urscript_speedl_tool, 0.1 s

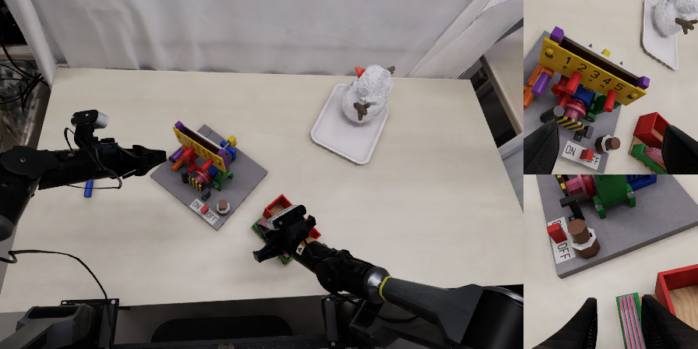R 95 749 208, -49 68 55, 82 14 56, 30. L -166 602 304, 62 61 48, 78 -56 -29, 70. Camera 859, 10 91 41, 99 -11 0

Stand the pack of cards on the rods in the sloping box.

speedl(in_tool([-0.037, 0.009, -0.015, 0.00, -0.07, -0.28]), a=5) # right
rq_move(178) # right
speedl(in_tool([0.000, 0.000, 0.000, 0.00, 0.00, 0.00]), a=5) # left
rq_move(76) # left
